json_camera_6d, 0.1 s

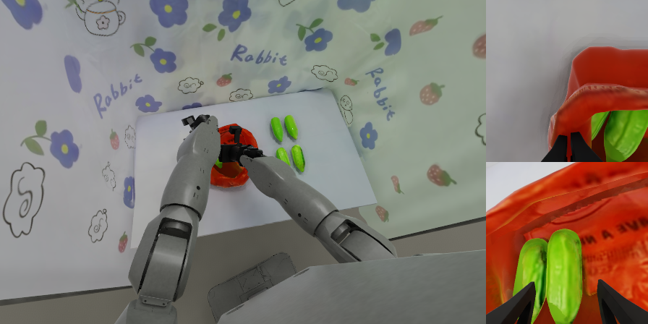R -79 -48 987, -54 -18 82, 84 -6 54, 54. L -181 -52 952, -30 27 92, 81 -44 39, 2. Base. Head -26 65. Camera 954, 0 -42 -91
{"right": {"position": [-0.079, -0.048, 0.987], "rotation": [0.049, -0.982, -0.183, 0.841, -0.058, 0.538], "gripper": 0.054}, "left": {"position": [-0.181, -0.052, 0.952], "rotation": [-0.511, -0.855, 0.087, 0.806, -0.442, 0.394], "gripper": 0.002}, "base": [0.000, 0.000, 0.000], "head": [-0.446, 1.140]}

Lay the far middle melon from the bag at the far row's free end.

{"right": {"position": [-0.080, -0.047, 0.993], "rotation": [0.046, -0.984, -0.172, 0.845, -0.054, 0.533], "gripper": 0.054}, "left": {"position": [-0.181, -0.052, 0.952], "rotation": [-0.512, -0.855, 0.087, 0.805, -0.442, 0.395], "gripper": 0.000}, "base": [0.000, 0.000, -0.001], "head": [-0.446, 1.139]}
